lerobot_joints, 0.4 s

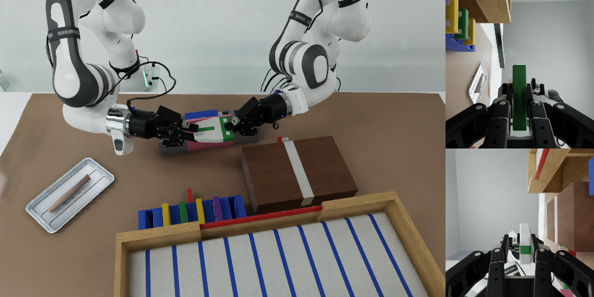R joints -15 8 25 -131 106 107 -52, 547 -82 251, 23 97 0, 0 0 -100, 35. L joints -46 -1 14 -138 -140 126 65, 526 10 243, 51 -86 -1, 1 -1 100, 17. Camera 1060 -13 860, -60 1 -80, 1 100 0
{"right_j1.pos": -15.1, "right_j2.pos": 7.6, "right_j3.pos": 24.6, "right_j4.pos": -130.6, "right_j5.pos": 106.0, "right_j6.pos": 106.7, "right_j7.pos": -51.5, "right_grip.pos": 40, "left_j1.pos": -45.7, "left_j2.pos": -0.6, "left_j3.pos": 13.8, "left_j4.pos": -137.7, "left_j5.pos": -140.3, "left_j6.pos": 125.6, "left_j7.pos": 64.9, "left_grip.pos": 19}

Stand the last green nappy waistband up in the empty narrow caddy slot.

{"right_j1.pos": -14.6, "right_j2.pos": 0.5, "right_j3.pos": 24.5, "right_j4.pos": -128.2, "right_j5.pos": 84.0, "right_j6.pos": 125.4, "right_j7.pos": -42.8, "right_grip.pos": 39, "left_j1.pos": -47.2, "left_j2.pos": -9.4, "left_j3.pos": 12.4, "left_j4.pos": -136.6, "left_j5.pos": -128.7, "left_j6.pos": 143.1, "left_j7.pos": 53.1, "left_grip.pos": 0}
